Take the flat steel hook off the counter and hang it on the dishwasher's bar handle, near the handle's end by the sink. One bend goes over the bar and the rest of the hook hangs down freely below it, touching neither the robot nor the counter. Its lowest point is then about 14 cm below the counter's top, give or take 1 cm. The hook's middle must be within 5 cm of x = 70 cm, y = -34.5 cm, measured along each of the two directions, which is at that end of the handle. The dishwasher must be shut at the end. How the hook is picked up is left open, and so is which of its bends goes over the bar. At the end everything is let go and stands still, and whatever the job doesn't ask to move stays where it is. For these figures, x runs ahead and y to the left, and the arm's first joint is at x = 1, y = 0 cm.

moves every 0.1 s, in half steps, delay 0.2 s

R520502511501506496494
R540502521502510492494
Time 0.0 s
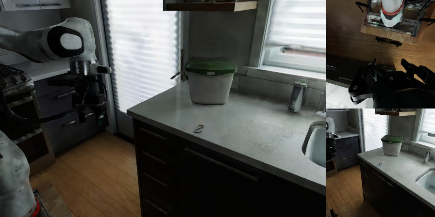C526 R433598417504596473417518552088e369507336

R566504535505518489490
R587504543503522486495
R600502548503526484500
R579498540501520488500
R579500542501522488494
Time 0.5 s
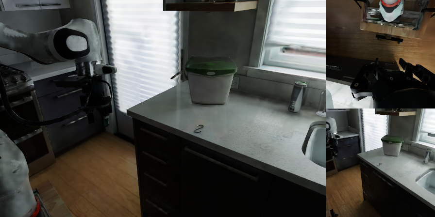C526 R442600422507597477423520560077e372505340

R582498545501524484494
R593498551502526480495
R575498541501520486500
R577500541501522486494
R584500545501526484494
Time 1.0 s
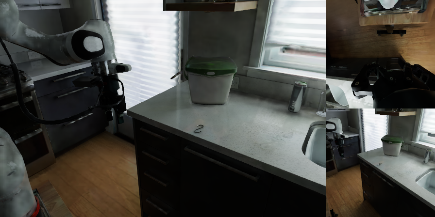C526 R455601428512597478433524570071e379502350

R592500549502530480495
R599504552505532479495
R601506555505532479495
R593506551504530480495
R595506551505532479494
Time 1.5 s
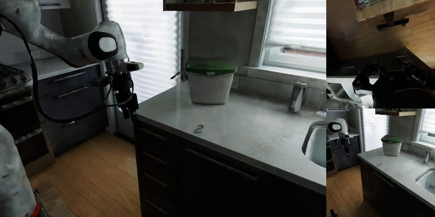C526 R469602436519596478449528581059e387501359

R597506554507534477494
R585504549506530481500
R587506550507532479494
R591508551507536477494
R579506544506530481500
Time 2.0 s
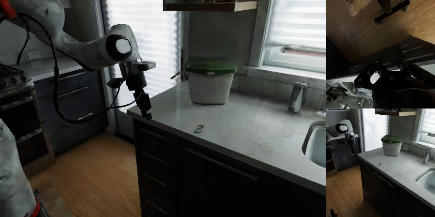C526 R483605443526594478469530590052e398501367

R582510546507532479495
R589510550507536477495
R575506543506530481500
R578510546507532479494
R586510545507536477494
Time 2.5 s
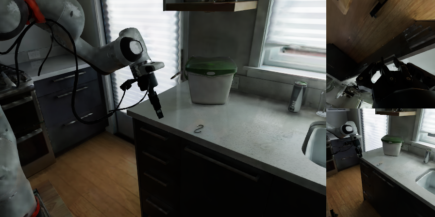C526 R496607450533591476492528596042e408504375

R594512549508542473490
R595516551508544473494
R594518549508546471490
R592520549508548471494
R590520548506548471490
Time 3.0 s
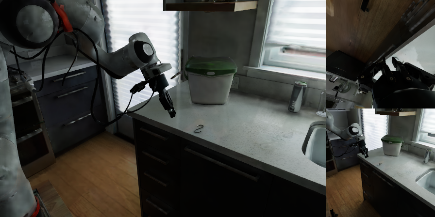C526 R510610457541587473519521596028e419509383

R588518548506548471494
R586520547506548471495
R582520546507548469500
R580524544506542473500
R575522541503534476500
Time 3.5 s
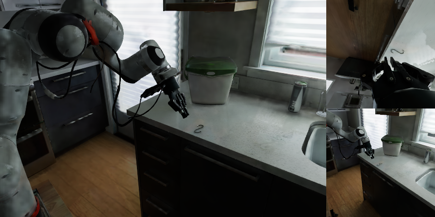C526 R524615464546582465549509587018e430519393

R566520535502528480500
R552510526501520486500
R542506521498512489500
R537502518498508491500
R533502515497506493500
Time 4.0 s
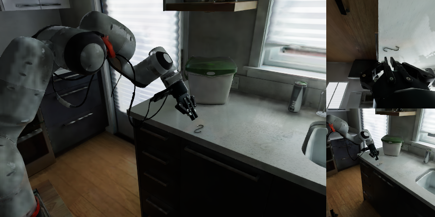C526 R533621469548578461562501579018e436529401

R530502513497504495500
R528502512497504495500
R527502510497502495500
R527500510495502495500
R525500509495502495500
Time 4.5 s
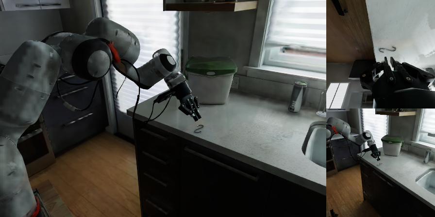C526 R537623471548578461563500578018e438533404

R521496509495502497500
R515494505
R514490503
R512488503
R510488500
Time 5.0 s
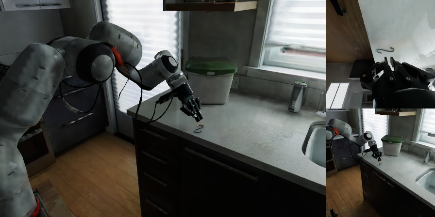C526 R538625472548578460564500577018e439535406

R508488500
R508492502
R506496501
R504498501
hold
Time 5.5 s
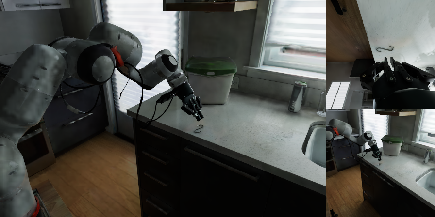C526 R539623473549577459564501577018e439536406

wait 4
R502504502
R505508507
R507508508
R508512510
R508514512
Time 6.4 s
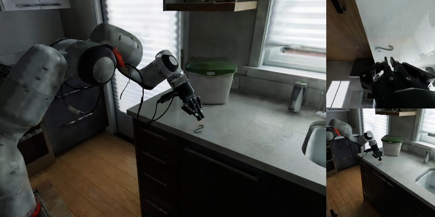C526 R540624473549577458564501577018e440538407

R508512512
R508512512
R510514512
R510512510
R510514510500498498500
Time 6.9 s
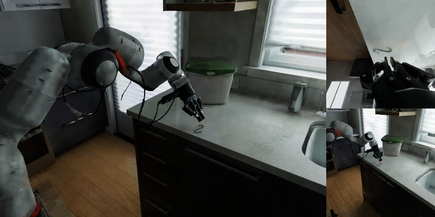C526 R541626475549577459564501577018e441540409

R508514510
R508514510
R508516510
R510518510
R508516510
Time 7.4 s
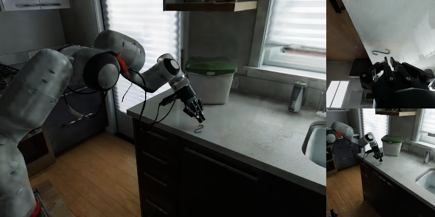C526 R542628476550576458563502578018e441543410

R508518510
R508518510
R508516510
R506518510
R506518510
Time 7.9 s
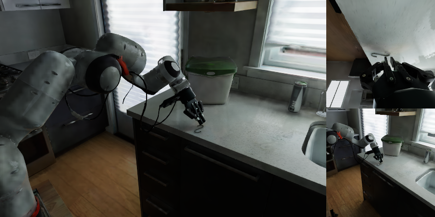C526 R542631476549576458563502577018e442545411

R506518510
R506518510
R506516510
R506514510506498499500
R506514510506498499500
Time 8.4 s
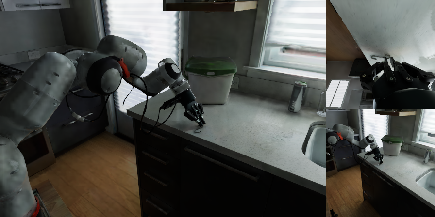C526 R542633476549576457563503578018e442546411

R506514510506498499500
R507516508
R507518508
R505518507
R505518507
R505518507
R505518507
R505518507
R503518507
